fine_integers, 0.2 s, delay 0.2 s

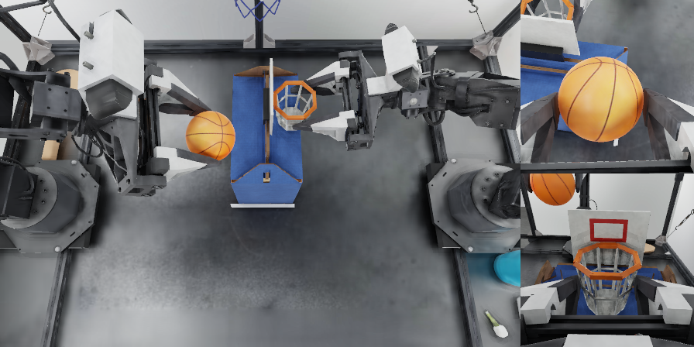R 118 -59 243, -3 98 -19, 100 3 3, 56. L 30 69 328, 12 -76 -64, -99 -16 0, 63. Camera -127 0 688, 29 1 -96, 0 -100 -1
11816,-5910,24344,-13156,-13862,-11101,5618,3014,6908,32819,18483,-15754,8719,6295

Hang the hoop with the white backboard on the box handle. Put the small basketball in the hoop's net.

11815,-6036,23679,-13196,-13854,-11058,4236,3006,6911,32805,18467,-15781,8741,4810
